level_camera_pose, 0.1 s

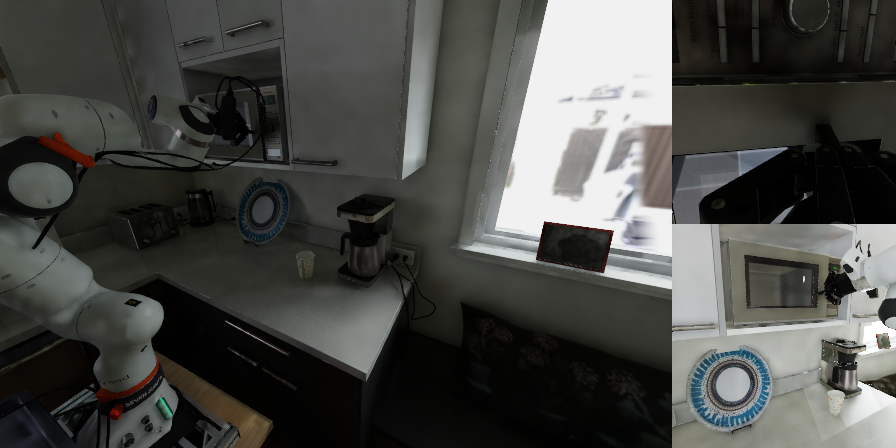R -336 10 1036, 49 20 85, -10 98 -18, 0. Camera 648, -1 36 93, 100 2 0
R416503509549520585490598482000

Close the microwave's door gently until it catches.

R417500513547517586492599485000
